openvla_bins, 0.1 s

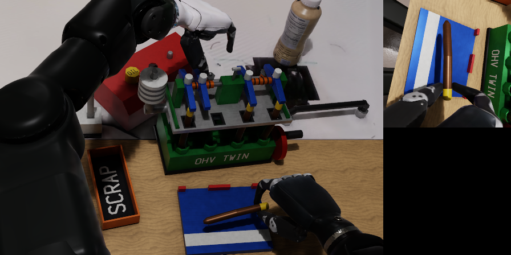R 109 132 796, -52 28 81, -24 -96 17, 11, tips 0 98 169, -1 133 177, -14 100 120, -32 100 119, -50 103 119. L 43 -116 823, 23 65 72, 62 -67 41, 56, tips -2 88 168, -6 155 175, 7 102 116, 26 106 115, 44 111 111. Camera 759, 16 -60 -78

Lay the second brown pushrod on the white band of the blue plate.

129 133 130 118 128 138 0 128 128 128 128 128 128 128 128 128 128 128 128 128 128 128 128 128 128 128 128 128 160 128 128 128 128 128 128 128 128 128 128 128 128 128 128 128
